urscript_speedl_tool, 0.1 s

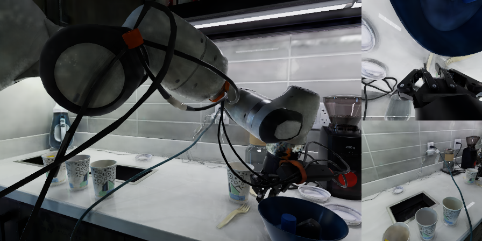R 260 301 594, -10 95 31, -98 -3 -22, 31. Camera 327, 0 10 99, 100 0 0

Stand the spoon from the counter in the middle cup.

speedl(in_tool([0.012, 0.009, 0.021, 0.00, 0.00, 0.00]), a=5)
rq_move(161)
